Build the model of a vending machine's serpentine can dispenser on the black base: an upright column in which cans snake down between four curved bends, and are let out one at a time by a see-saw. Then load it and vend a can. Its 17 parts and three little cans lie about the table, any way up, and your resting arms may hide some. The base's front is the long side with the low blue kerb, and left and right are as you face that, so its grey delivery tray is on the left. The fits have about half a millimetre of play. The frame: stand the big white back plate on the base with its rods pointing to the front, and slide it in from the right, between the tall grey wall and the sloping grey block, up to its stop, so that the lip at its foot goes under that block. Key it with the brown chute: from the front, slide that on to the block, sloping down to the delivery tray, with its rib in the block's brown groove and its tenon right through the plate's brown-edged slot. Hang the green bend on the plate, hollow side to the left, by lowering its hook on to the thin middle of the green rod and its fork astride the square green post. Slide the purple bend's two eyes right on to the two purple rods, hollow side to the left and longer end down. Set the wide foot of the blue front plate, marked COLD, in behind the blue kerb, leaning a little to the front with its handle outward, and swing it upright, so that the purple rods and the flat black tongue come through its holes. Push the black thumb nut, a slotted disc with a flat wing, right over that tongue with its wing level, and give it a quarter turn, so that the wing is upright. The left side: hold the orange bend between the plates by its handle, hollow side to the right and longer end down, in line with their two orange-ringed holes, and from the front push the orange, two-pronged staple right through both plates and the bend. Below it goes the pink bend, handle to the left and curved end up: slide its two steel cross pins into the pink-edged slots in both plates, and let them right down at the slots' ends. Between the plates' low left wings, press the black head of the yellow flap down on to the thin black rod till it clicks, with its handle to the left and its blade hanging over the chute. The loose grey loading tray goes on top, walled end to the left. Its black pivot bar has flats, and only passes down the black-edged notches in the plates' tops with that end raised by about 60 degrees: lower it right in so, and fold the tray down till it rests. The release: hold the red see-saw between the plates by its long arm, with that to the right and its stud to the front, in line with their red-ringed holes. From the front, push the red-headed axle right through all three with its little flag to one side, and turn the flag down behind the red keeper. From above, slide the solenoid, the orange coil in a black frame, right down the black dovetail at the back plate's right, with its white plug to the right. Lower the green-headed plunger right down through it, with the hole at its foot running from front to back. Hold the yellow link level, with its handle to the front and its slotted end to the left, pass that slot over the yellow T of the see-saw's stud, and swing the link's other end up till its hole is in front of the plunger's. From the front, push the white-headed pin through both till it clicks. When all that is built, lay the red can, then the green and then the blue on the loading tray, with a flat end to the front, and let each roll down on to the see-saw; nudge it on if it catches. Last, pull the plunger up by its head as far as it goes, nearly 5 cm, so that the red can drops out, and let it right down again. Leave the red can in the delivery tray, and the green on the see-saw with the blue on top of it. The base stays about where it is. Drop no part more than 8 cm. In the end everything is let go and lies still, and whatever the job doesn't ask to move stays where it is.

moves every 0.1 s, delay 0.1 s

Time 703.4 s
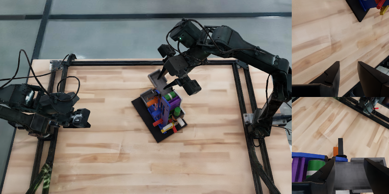C564 R510681351437573474449486585035 L446710319561579492576439478022

hold
hold
hold
hold
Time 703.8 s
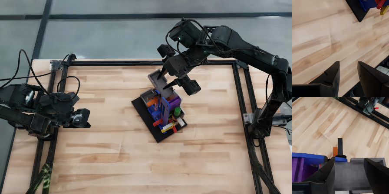C564 R510681351437573474449486585035 L446710319561579492576439478022

hold
hold
R506483501500501505515
R513466503501502509515
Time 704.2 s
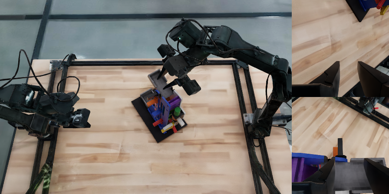C564 R510680351436573475449486585037 L446710319561579492576439478022

R522460501506501510509
R528464500511500509500
R522481509515502506500
R513496518518503504500
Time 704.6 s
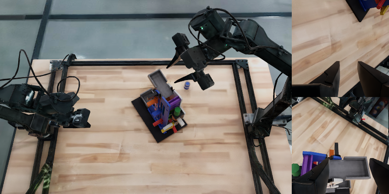C564 R518665352427566482453471584049 L446710319561579492576439478022

R503507529518505503500
R498510534518506503500
R497507523511505502500
R497509522510505500500
